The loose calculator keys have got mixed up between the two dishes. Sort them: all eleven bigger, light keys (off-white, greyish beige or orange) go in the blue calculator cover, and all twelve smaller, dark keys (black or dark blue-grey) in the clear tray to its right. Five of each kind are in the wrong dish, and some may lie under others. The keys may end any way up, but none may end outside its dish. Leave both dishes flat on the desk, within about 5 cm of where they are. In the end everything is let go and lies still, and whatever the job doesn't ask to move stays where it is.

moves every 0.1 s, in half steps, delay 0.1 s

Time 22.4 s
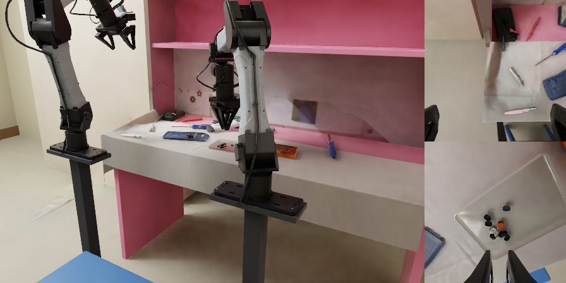C518 R511580519503600500549498413015 L419518573527586543587498450098

R502538500495500505500
R500530500497498506500
R502520500
R502514498
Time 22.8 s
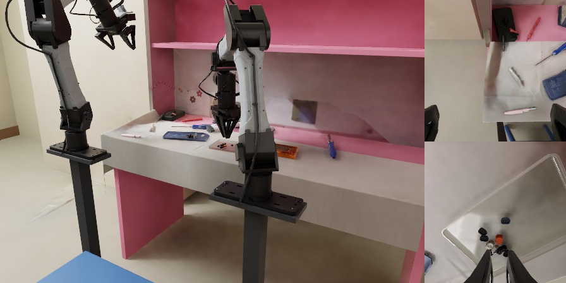C518 R511586519501600499549499413015 L419518573527586543587498450098

R503508496
R500506498
R500504498
hold
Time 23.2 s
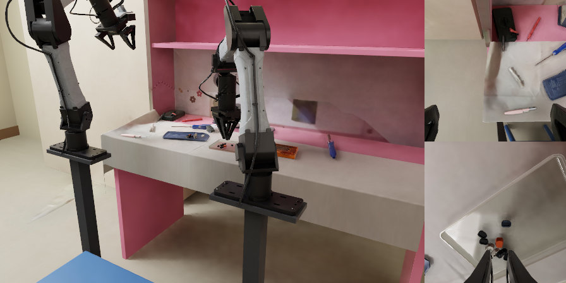C518 R511587519500600499549499413015 L419518573527586543587498450098

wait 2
R503512496
R505520495498500500500
R505526493
R503530494
R503526496
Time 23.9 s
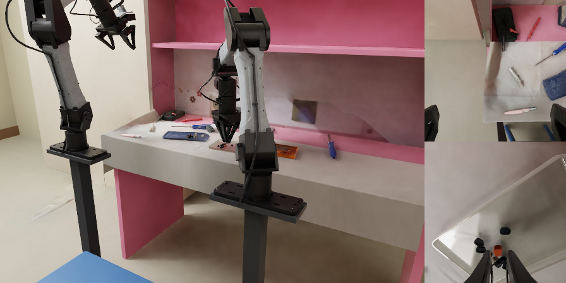C518 R511590519500600498549499413015 L419518573527586543587498450098

R501520494
R501516494
R503512496496500499500
R503510496496500499485
